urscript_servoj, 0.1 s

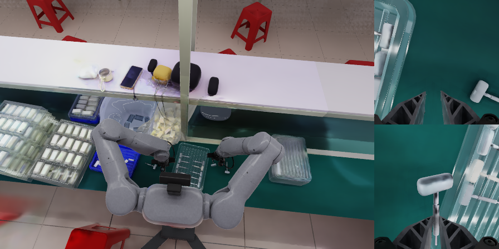R joints 26 -59 -78 -105 -32 -18 1, 345 -193 65, 2 25 -97, -16 96 25, 5. L joints -13 -60 52 -116 5 2 -44, 274 117 63, -4 0 -100, -17 99 0, 15. Camera -106 -47 1334, 48 3 -88, 10 -100 1
servoj([0.4591, -1.0251, -1.3565, -1.8291, -0.5637, -0.3153, 0.0192]) # right
rq_move(241) # right
servoj([-0.2334, -1.0529, 0.9038, -2.0304, 0.0877, 0.0297, -0.7748]) # left
rq_move(208) # left

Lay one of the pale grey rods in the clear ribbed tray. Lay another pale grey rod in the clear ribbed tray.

servoj([0.3624, -1.1551, -1.2909, -1.6300, -0.9666, -0.4243, -0.3251]) # right
rq_move(255) # right
servoj([-0.2485, -0.8361, 0.9273, -2.0846, -0.0768, 0.2846, -0.7711]) # left
rq_move(206) # left
